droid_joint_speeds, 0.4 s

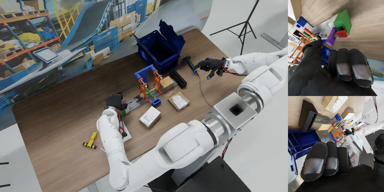R joints -79 -2 31 -96 -16 -48 -44, 307 -267 216, -23 93 -29, -96 -26 -8, 73, tips -45 -97 194, -37 -195 194, -19 -128 102, 4 -122 105, 16 -120 95. L joints 79 -42 -61 -84 26 -20 -8, 477 193 112, -4 -73 -68, 100 -4 -1, 38, tips -23 109 195, -23 163 199, -21 118 118, -1 114 120, 10 115 110. Camera -109 453 1187, 43 -31 -85, -58 -81 0

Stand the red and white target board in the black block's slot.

[0.00, 0.00, 0.00, 0.00, 0.00, 0.00, 0.00, 0.22, 0.000, 0.000, 0.000, 0.000, 0.000, 0.000, 0.000, 0.000, 0.000, 0.000, 0.000, 0.000, 0.000, 0.000, 0.000, 0.02, 0.15, -0.09, -0.15, -0.15, 0.03, -0.11, 0.56, 0.000, 0.000, 0.000, 0.000, 0.000, 0.000, 0.000, 0.000, 0.000, 0.000, 0.000, 0.000, 0.000, 0.000, 0.000]
